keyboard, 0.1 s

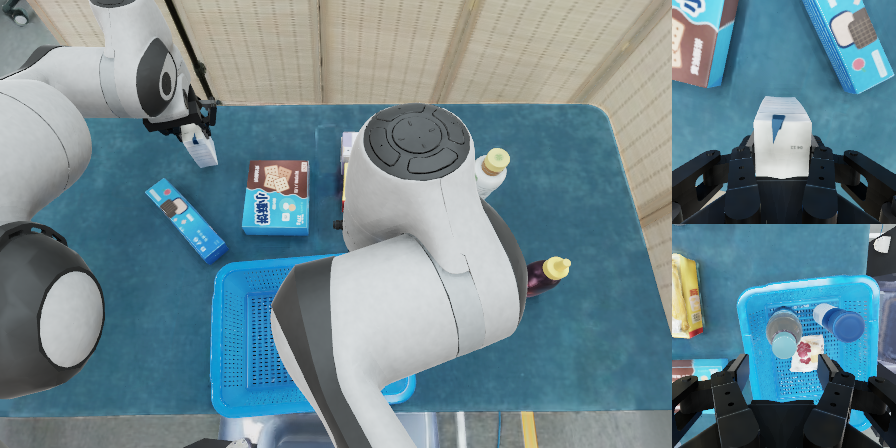R 55 553 146, 0 100 0, -2 0 -100, 60. L -290 724 482, 0 100 -1, -97 0 -25, 37. Camera 854, 1 93 36, 100 -1 0

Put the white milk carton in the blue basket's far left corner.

R> d3 f1 w1 z3 L> d1 r2 s3 x37
